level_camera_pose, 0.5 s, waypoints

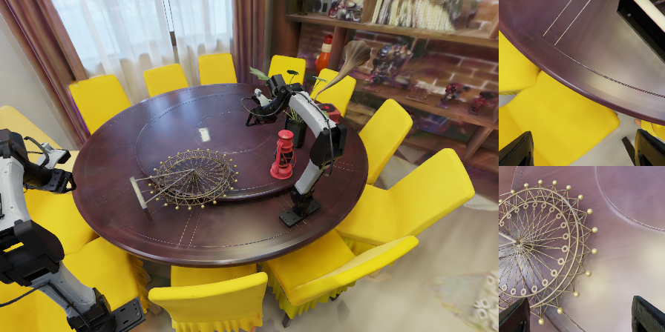R 19 527 897, -64 71 28, 66 33 67, 67. L -607 545 536, -7 86 50, 99 12 -7, 67. Camera 861, 0 65 76, 100 0 0
R505632474436571528566533567067 L348636384493586550599512493067

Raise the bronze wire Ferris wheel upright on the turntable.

R490635473438573530576547545058 L352638394503585552594515470059
